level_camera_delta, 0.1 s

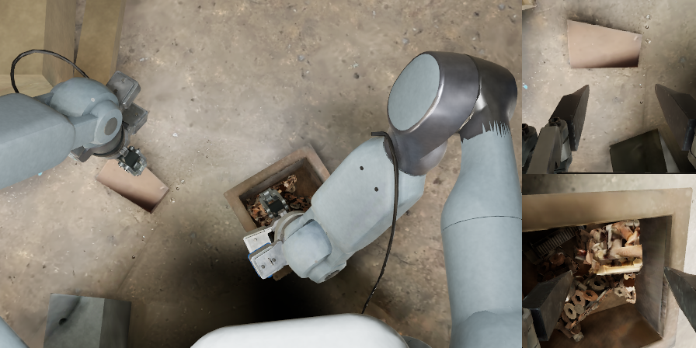R 24 1342 217, -19 92 33, -48 -39 79, 77. L -243 1236 292, 0 100 -1, 86 -1 -52, 56. Camera 1450, 0 98 21, 100 0 0

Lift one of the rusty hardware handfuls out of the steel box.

R498508501500500500499 L500500500500500500499
